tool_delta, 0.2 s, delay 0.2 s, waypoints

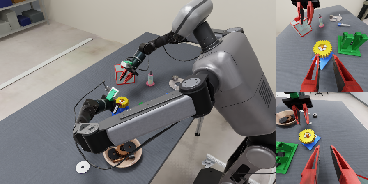R -86 751 1051, -60 58 -55, -72 -9 69, 29. L -113 784 883, 45 52 73, 78 16 -60, 29. Camera 906, 0 63 78, 100 0 0

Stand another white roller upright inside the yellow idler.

R500501499501500500501 L494504497498497508501
